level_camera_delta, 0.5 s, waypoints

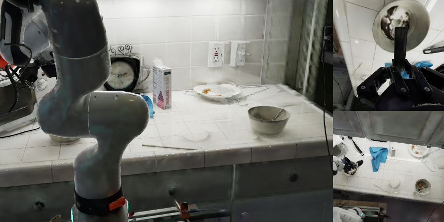R -303 437 1234, 40 89 21, -45 -1 89, 27. Camera 572, 0 36 93, 100 1 0

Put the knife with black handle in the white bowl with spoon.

R489495507500503498473
